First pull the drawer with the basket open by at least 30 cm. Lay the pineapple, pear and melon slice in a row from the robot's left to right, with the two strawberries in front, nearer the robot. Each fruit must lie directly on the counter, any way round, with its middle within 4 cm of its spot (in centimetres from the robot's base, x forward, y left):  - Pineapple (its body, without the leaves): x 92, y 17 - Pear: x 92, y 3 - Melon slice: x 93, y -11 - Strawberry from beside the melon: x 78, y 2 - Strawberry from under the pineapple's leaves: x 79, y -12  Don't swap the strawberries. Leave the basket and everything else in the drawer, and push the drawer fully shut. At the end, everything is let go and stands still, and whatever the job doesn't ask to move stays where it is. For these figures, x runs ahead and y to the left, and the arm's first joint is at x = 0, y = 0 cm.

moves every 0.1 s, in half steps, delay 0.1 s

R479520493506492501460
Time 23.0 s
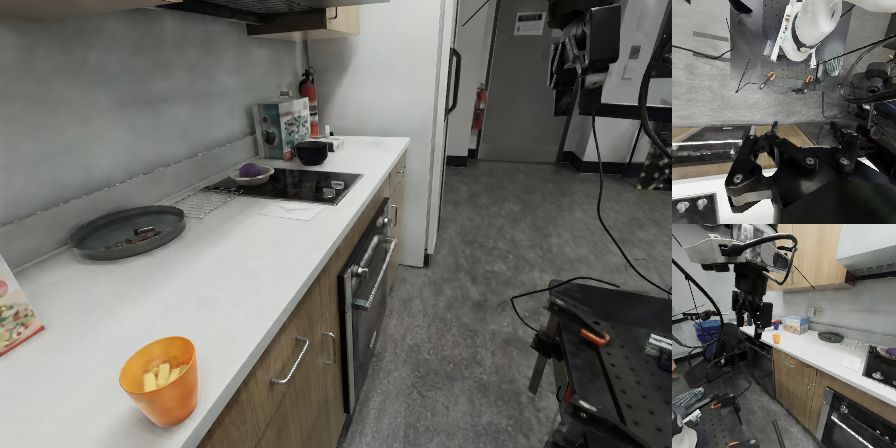C526 R578517361503597476472478407088e672448306

R459540485514486502460
R439560480521478502460
R448554484521480502460
R446556488523480503463
R445558492524478504473
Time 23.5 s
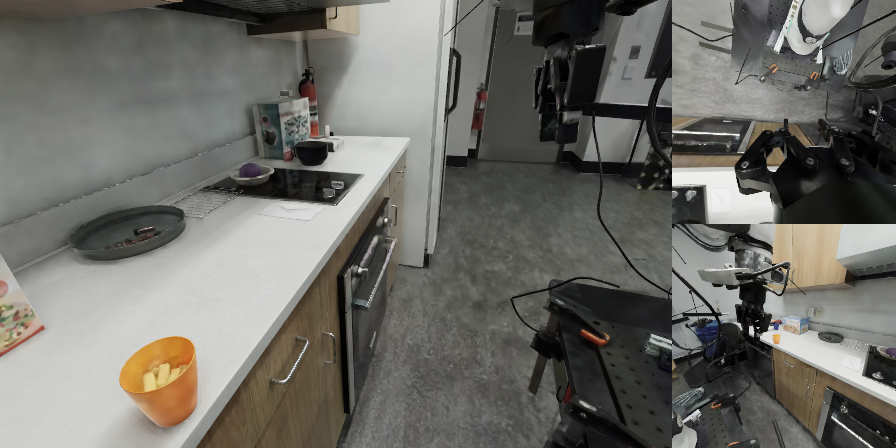C526 R570525357504599484481485403045e670447307

R437562489526476505484
R451550492522480505494
R447552491522480505500
R443556491524480506500
R436562488526476505500
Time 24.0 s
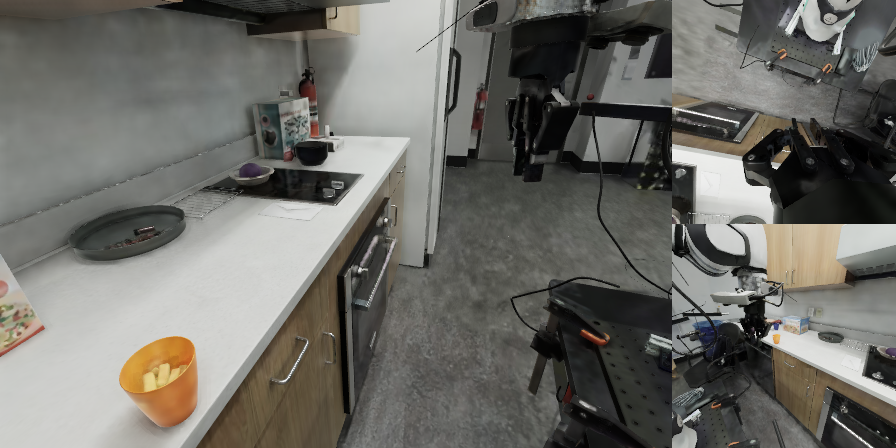C526 R560535354503600497494497400029e667445309

R447550491521482502500
R446552490523482503500
R439554489524482504500
R432562486526478505500
R445550487520484504500
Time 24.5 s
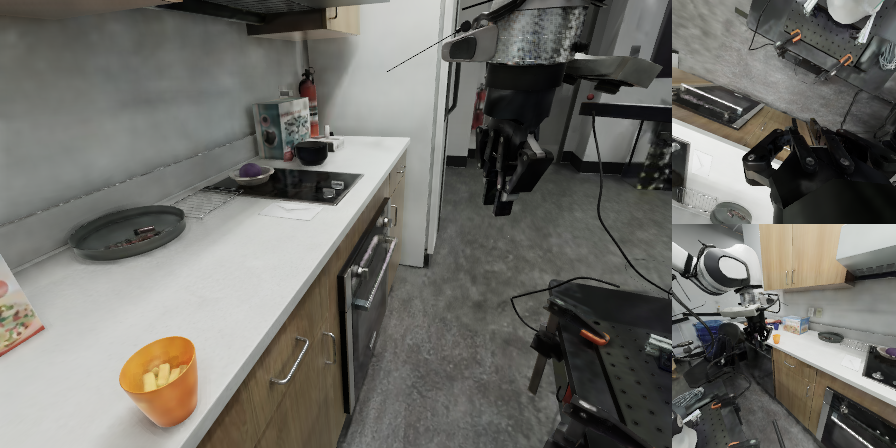C526 R550545351501599510508510401029e659442311

R443554486520482504500
R436554486522482505500
R429562483525478506500
R442550484520484504500
R441554481520484504500
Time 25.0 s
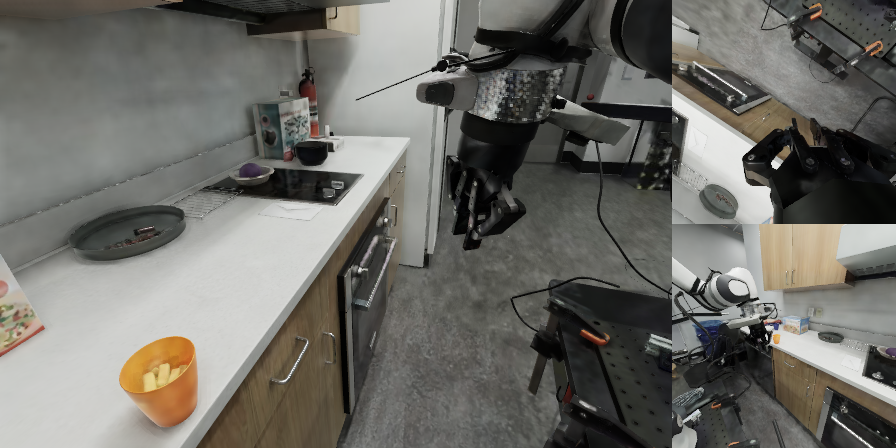C526 R541555347497597523521523405029e648440312

R435556483521482507500
R426560484523478508500
R440550488517484505500
R436552488517484505500
R427552488519482506500
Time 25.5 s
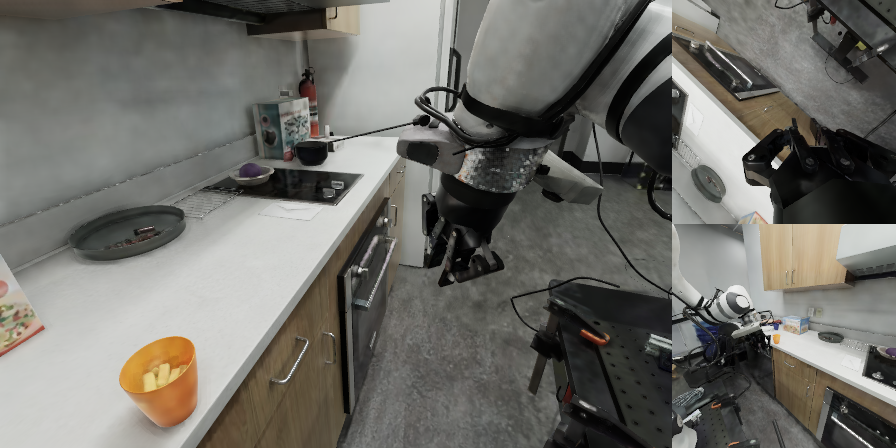C526 R532565343492594534532535412029e634438314

R417558484521478507500
R431550484515484506500
R428554480513484505500
R421556482515482506500
R414562478518480508500
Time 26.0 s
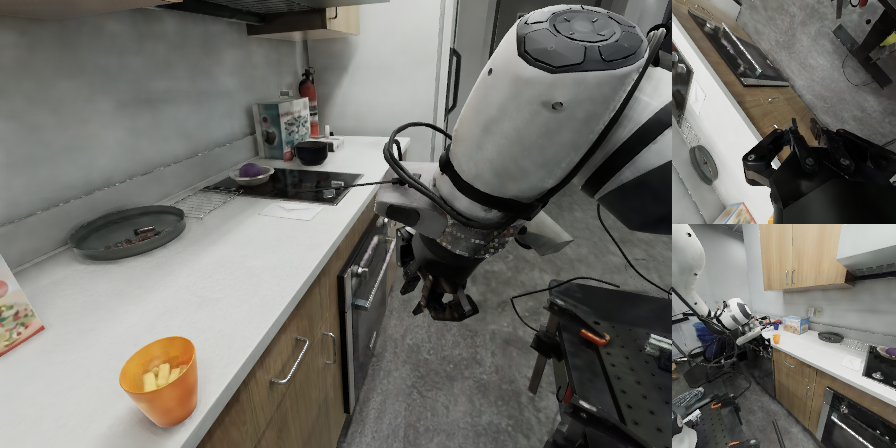C526 R522574341485588545542547422029e619440317

R430552481513484505500
R429556483514484504500
R424556485517482505500
R416560484523480508500
R433548484517486505500
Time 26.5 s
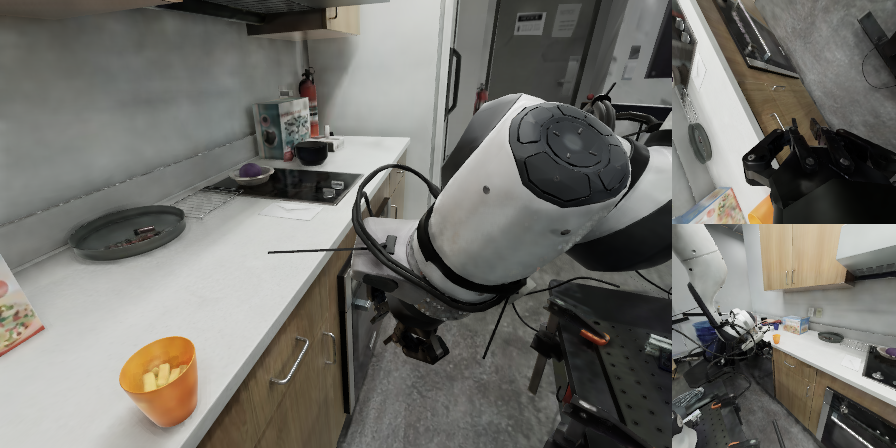C526 R511585337476583551551555434029e603445322

R431554488519484506500
R425556498521482507500
R420558503523478508500
R418566513525478506500
R418570524525476506500
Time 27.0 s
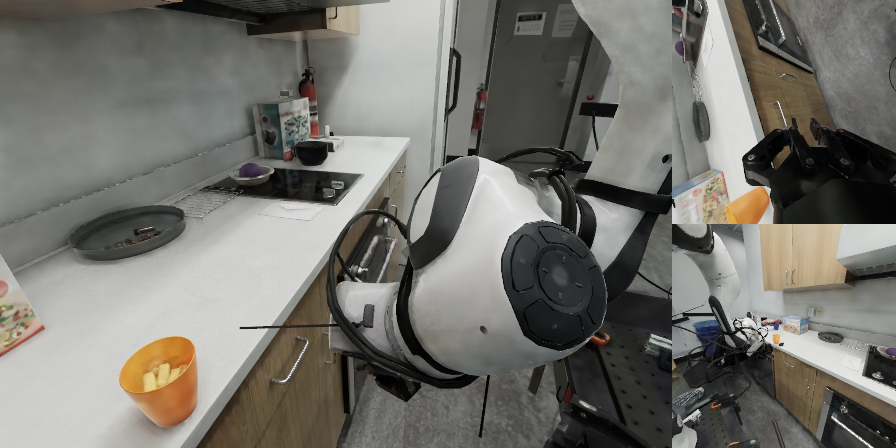C526 R501595336468575557558564449029e588453324

R421568527525478506500
R439550522517484507500
R447540523515488506500
R453530523514488508500
R457522525514488508500
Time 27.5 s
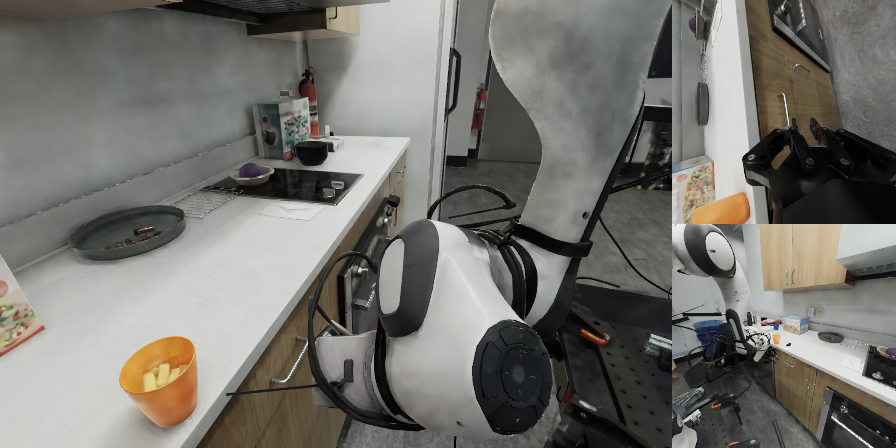C526 R492605341460568561563569464029e577462326

R462520523512490507500
R467516521510492507500
R470512515508492506500
R472510514508494508500
R475508513506494507500
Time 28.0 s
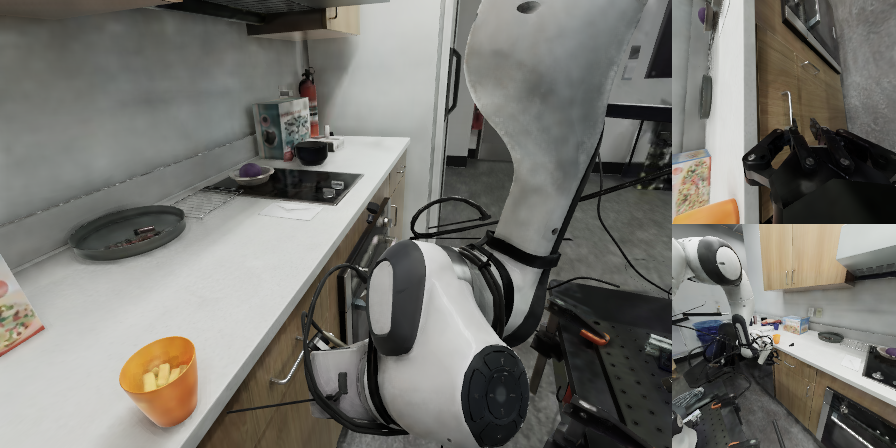C526 R488610345455564562564572472029e573467327

R475508513506494507500
R476508511507494505500
R479504508506496507500
R482500506504498506500
R484498502504498506500
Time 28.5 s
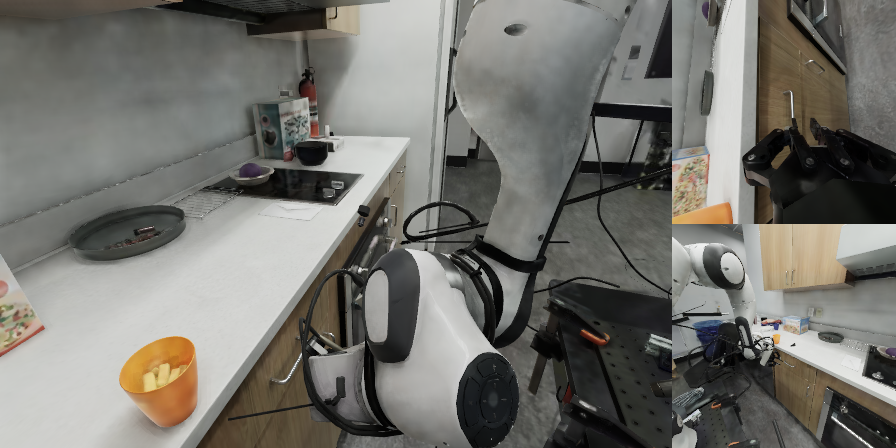C526 R486611346454563563564572475029e571469327

R486494503502500505500
R486494503502500505500
R488494503502500505500
R490496502
R494498499
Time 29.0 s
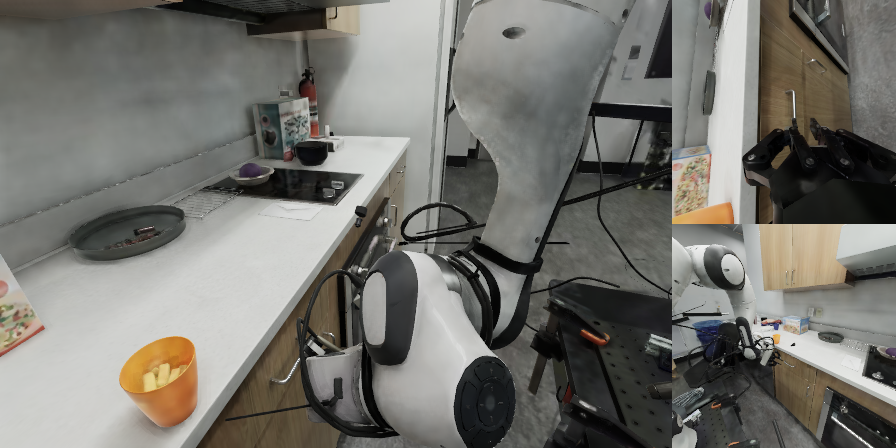C526 R485611346452561563563574476029e571469327

hold
hold
hold
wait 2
R489512526
R479522543
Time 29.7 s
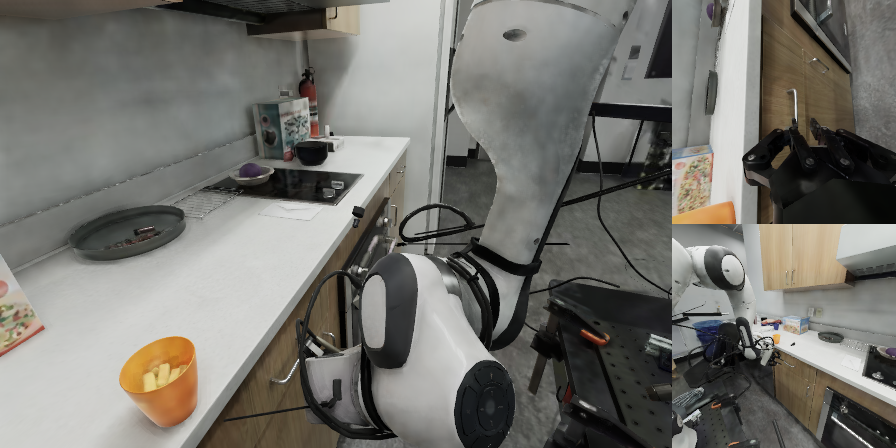C526 R484611347452561563563574476029e570470327

R474532556
R477532544
R479536534
R479534524493498497500
R480532517493498497500
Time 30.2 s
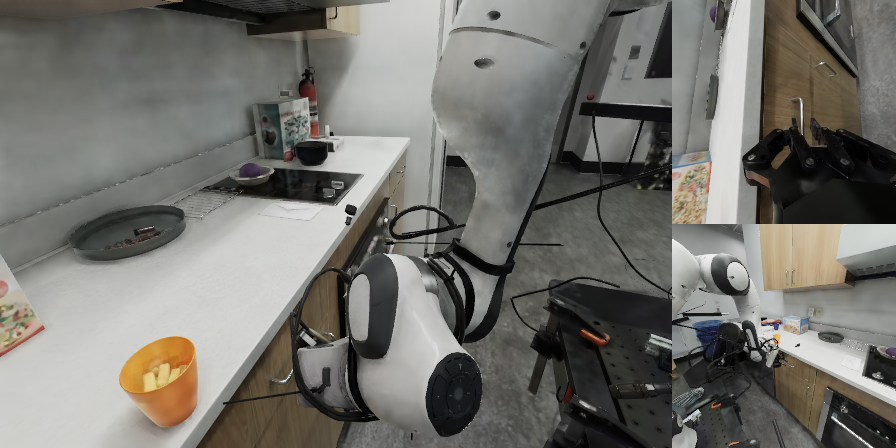C526 R480615356452558565562576478029e567474329

R483528514493498497500
R486526512493498497500
R487522510493498497500
R489522511493498497500
R489520511493500497500
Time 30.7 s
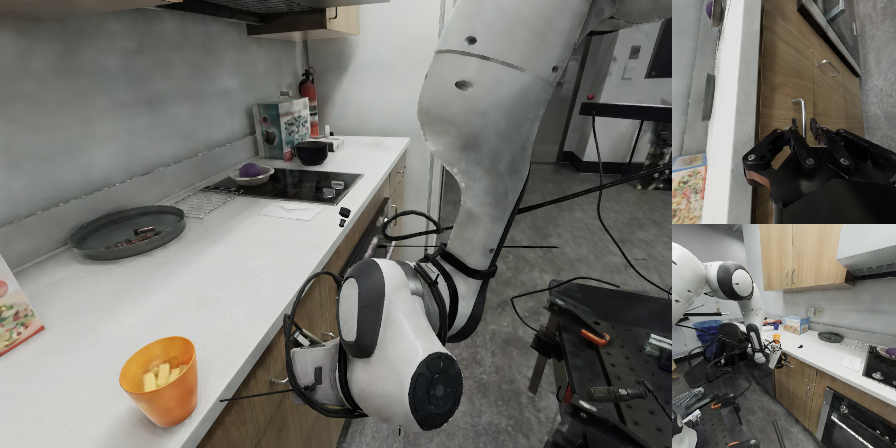C526 R478618359451558565562576478029e565478331

R490520509493500497500
R493516506493498497500
R497514501493498497500
R498510499493498497500
R501508498493498497500
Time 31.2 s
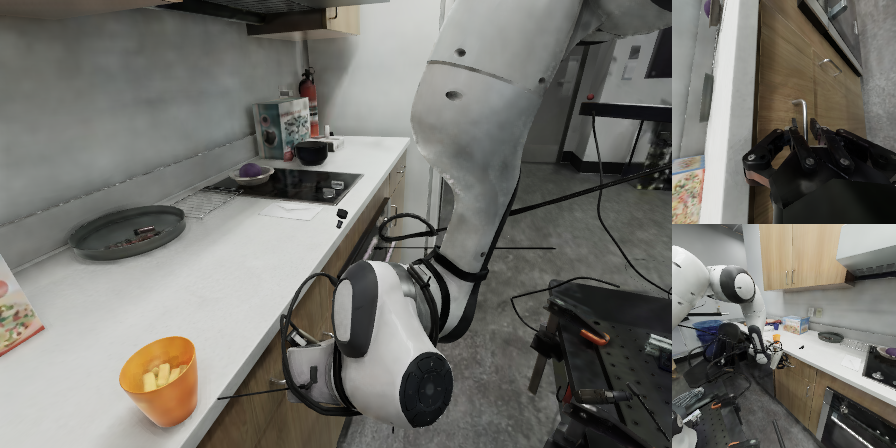C526 R476619360451558565562576478029e564480332

R501508498493498497500
R501508498493498497500
R500506500494500498500
hold
hold
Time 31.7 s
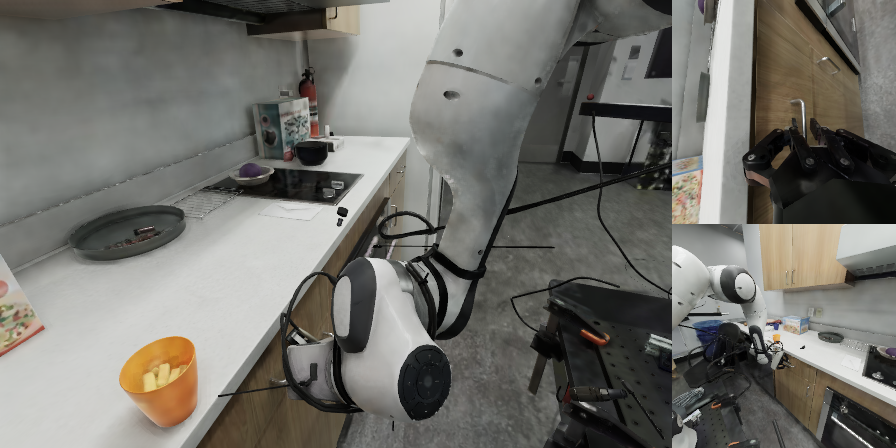C526 R476620361452560563562575476029e565480332

R500500496
R500500496
hold
hold
hold
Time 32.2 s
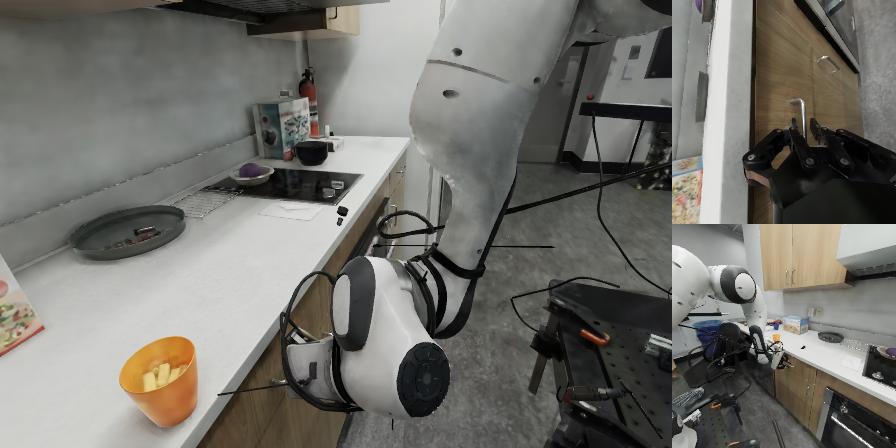C526 R476620360452561563562575476029e565480333

R502500501501500498472
R502500501501500498472
R501500503501500498475
R501500503501500498485
R501498503500500500492
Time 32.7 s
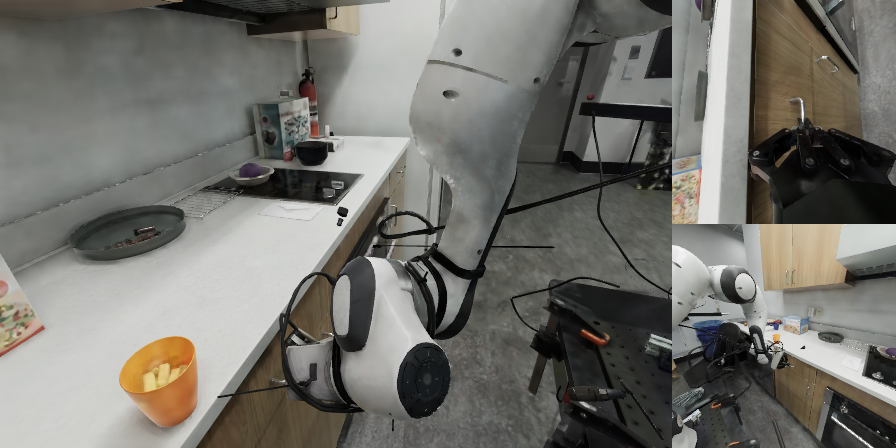C526 R476620360452561563563574476009e565480333

R501498503500500500492
R501498503500502500492
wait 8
R530498491
R558498481
R558498481
R584498471499500497492
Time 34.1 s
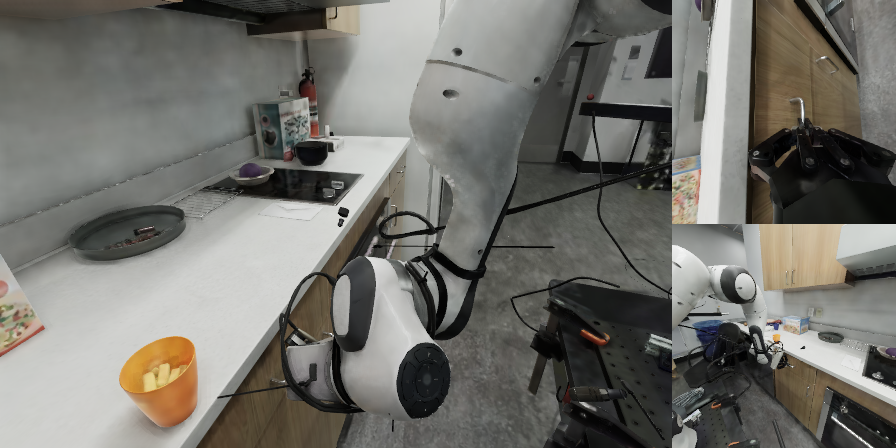C526 R478620359452561563563574476009e565479332

R605498462498500495492
R623498457497500492492
R610498460497500492492
R616498458495500491492
R618498457496500490492
